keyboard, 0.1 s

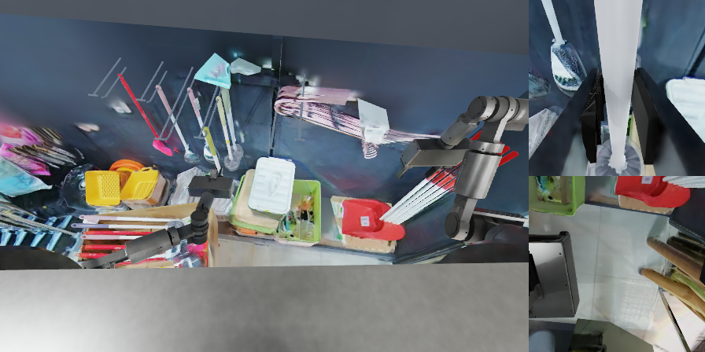R 529 695 405, 1 100 -4, 100 -1 2, 96. L -199 867 528, 6 44 90, 100 0 -6, 16. Base. Camera 1776, 0 87 50, 100 0 0

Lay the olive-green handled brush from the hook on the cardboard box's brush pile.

R> x1 L> a1 r1 s8 x16
